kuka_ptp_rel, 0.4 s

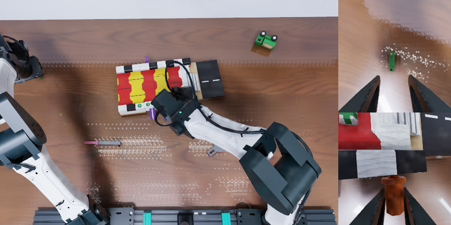R joints 46 114 72 -35 28 34, 339 -24 37, 48 -19 -86, 6 -97 25, 25. L joints 30 135 108 -35 5 10, 492 531 66, 47 18 -87, 34 -94 -1, 41. Camera 54 30 794, 35 2 -93, 0 -100 -2

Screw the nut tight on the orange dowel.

R: PTP_REL {A1 -4.73, A2 -5.75, A3 -8.33, A4 10.79, A5 -11.92, A6 -0.43}
R: GRIP(14.4)
L: GRIP(41.7)
